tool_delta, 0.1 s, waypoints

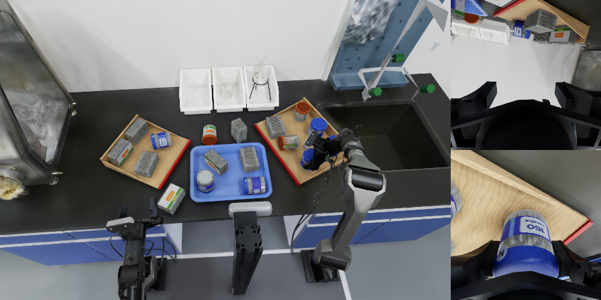R 344 970 594, -33 92 21, -55 0 -84, 69. L -293 846 344, -11 10 99, -97 18 -13, 85. Camera 1032, -1 83 55, 100 1 0

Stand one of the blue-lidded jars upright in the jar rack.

R488499472499500499485
